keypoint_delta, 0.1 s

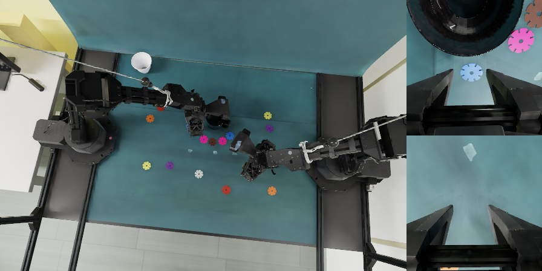R 191 1007 169, -14 98 12, 58 -2 81, 42. L -22 1017 326, -1 100 -1, 10 -1 -99, 41. Camera 1048, 1 97 26, 100 -1 0

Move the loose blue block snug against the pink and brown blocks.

R522498465527501465486503493 L491505497504500497502500506
